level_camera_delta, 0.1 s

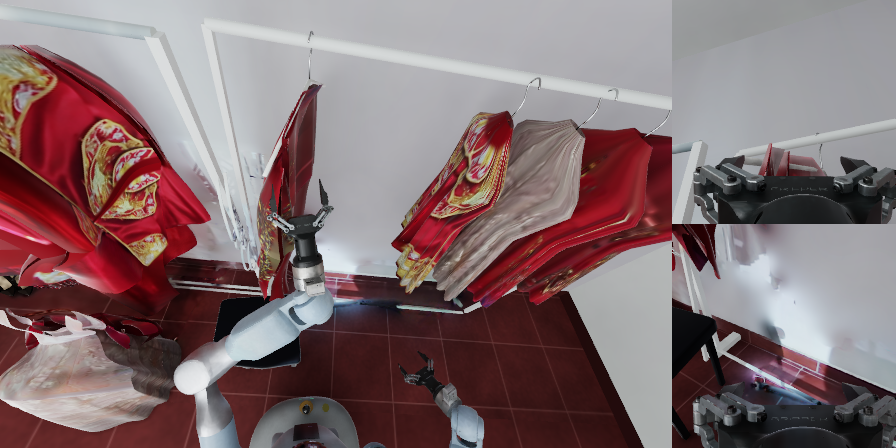R 442 1183 126, -38 57 72, 88 -1 47, 104. L -42 413 386, -19 -69 70, 96 1 27, 103. Camera 1922, 9 83 56, 99 -11 0

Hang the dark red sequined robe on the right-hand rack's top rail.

L518514441501502499501
